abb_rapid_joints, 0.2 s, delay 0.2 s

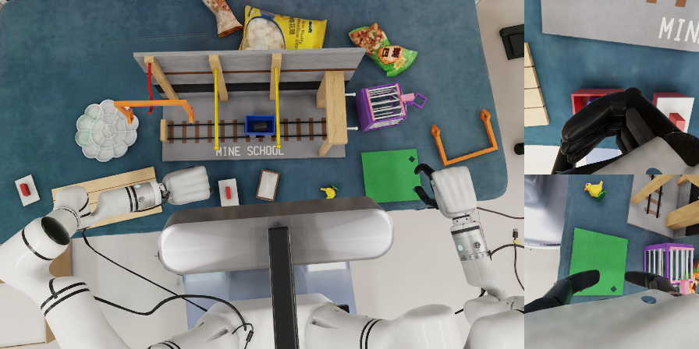R joints 5 -64 -6 -95 -91 89 -11, 291 -376 149, 35 39 -85, 91 8 41, 30, tips 1 99 119, -13 126 147, -18 70 92, -34 75 80, -51 77 69. L joints -59 -83 20 -61 120 66 3, 335 162 45, 1 0 -100, 4 -100 0, 19, tips -2 99 115, 17 119 145, 20 69 88, 37 74 78, 53 78 69. Camera 193 3 1127, 15 -1 -99, -10 -100 0
T_ROB_R: MoveAbsJ [5.1,-63.8,-6.1,-95.3,-91.2,89.0,-10.8], vmax, fine, tool0;
T_ROB_R: g_MoveTo 29.7;
T_ROB_R: Set_thumb [1.2,99.3,119.5];
T_ROB_R: Set_index [-12.7,126.4,147.1];
T_ROB_R: Set_middle [-17.9,69.6,92.3];
T_ROB_R: Set_ring [-34.3,74.5,80.4];
T_ROB_R: Set_little [-50.5,76.9,69.1];
T_ROB_L: MoveAbsJ [-59.0,-82.9,19.9,-61.1,119.8,66.5,3.1], vmax, fine, tool0;
T_ROB_L: g_MoveTo 18.7;
T_ROB_L: Set_thumb [-2.2,99.2,115.0];
T_ROB_L: Set_index [16.5,119.0,144.7];
T_ROB_L: Set_middle [20.5,68.8,87.6];
T_ROB_L: Set_ring [37.1,73.8,77.8];
T_ROB_L: Set_little [53.2,77.6,69.3];

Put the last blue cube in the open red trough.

T_ROB_R: g_MoveTo 34.7;
T_ROB_R: Set_thumb [1.3,99.6,119.0];
T_ROB_R: Set_index [-12.7,125.6,146.9];
T_ROB_L: MoveAbsJ [-58.5,-84.2,20.2,-59.7,119.9,66.8,2.6], vmax, fine, tool0;
T_ROB_L: g_MoveTo 0.0;
T_ROB_L: Set_thumb [-2.2,99.1,115.2];
